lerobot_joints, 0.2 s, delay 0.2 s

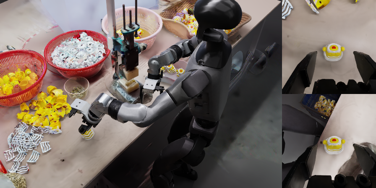R joints -50 -22 59 -18 1 65 54, 186 44 63, -11 47 -88, 98 20 -2, 63. L joints -53 55 -35 34 -68 57 4, 363 265 63, 48 -3 -88, -4 -100 1, 64. Camera -149 805 1004, 31 -61 -73, -90 -44 0
{"right_j1.pos": -50.1, "right_j2.pos": -21.8, "right_j3.pos": 58.6, "right_j4.pos": -18.3, "right_j5.pos": 1.3, "right_j6.pos": 65.1, "right_j7.pos": 54.3, "right_grip.pos": 78, "left_j1.pos": -52.5, "left_j2.pos": 55.3, "left_j3.pos": -34.5, "left_j4.pos": 33.9, "left_j5.pos": -67.6, "left_j6.pos": 56.7, "left_j7.pos": 3.7, "left_grip.pos": 79}

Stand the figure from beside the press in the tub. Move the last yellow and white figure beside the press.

{"right_j1.pos": -49.0, "right_j2.pos": -20.0, "right_j3.pos": 60.7, "right_j4.pos": -12.7, "right_j5.pos": 0.1, "right_j6.pos": 59.6, "right_j7.pos": 53.2, "right_grip.pos": 78, "left_j1.pos": -53.5, "left_j2.pos": 51.8, "left_j3.pos": -37.3, "left_j4.pos": 41.0, "left_j5.pos": -63.5, "left_j6.pos": 51.9, "left_j7.pos": -0.8, "left_grip.pos": 80}
